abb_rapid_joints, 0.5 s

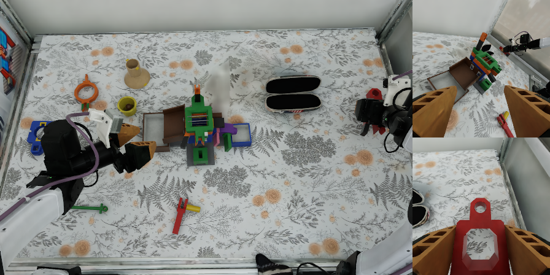R joints -24 107 60 1 -13 -14, 448 -467 64, 71 -8 -70, -10 -100 1, 68. L joints -6 78 30 19 49 -3, 325 149 149, 52 -80 -31, -67 -60 43, 75. Camera 5 -2 845, 42 0 -91, -1 -100 -1
T_ROB_R: MoveAbsJ [-24.3,107.0,59.9,1.4,-13.0,-14.1], vmax, fine, tool0;
T_ROB_R: g_MoveTo 68.0;
T_ROB_L: MoveAbsJ [-5.7,78.2,30.0,18.7,48.6,-3.3], vmax, fine, tool0;
T_ROB_L: g_MoveTo 74.5;

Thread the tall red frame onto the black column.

T_ROB_R: MoveAbsJ [-23.9,106.4,59.8,1.0,-12.8,-13.9], vmax, fine, tool0;
T_ROB_R: g_MoveTo 56.0;
T_ROB_L: g_MoveTo 74.2;
